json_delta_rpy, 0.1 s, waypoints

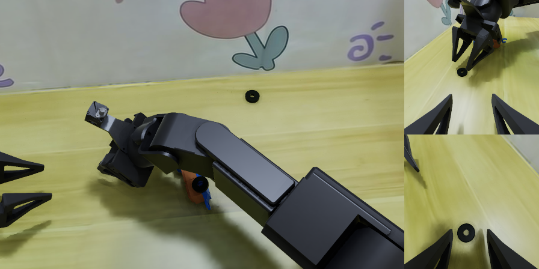R 545 165 30, 34 63 -70, 88 -48 0, 44. L 498 271 61, 21 -91 -35, -97 -23 0, 51. Camera 109 78 755, 53 -8 -84, -15 -99 0

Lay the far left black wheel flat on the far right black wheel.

{"right": {"position": {"x": -0.5, "y": -23.9, "z": 31.9}, "rotation": {"roll": 1.2, "pitch": -0.4, "yaw": -0.9}, "grip": 0.46}, "left": {"position": {"x": 0.6, "y": 0.1, "z": 0.0}, "rotation": {"roll": -0.7, "pitch": -0.5, "yaw": -0.4}, "grip": 0.52}}
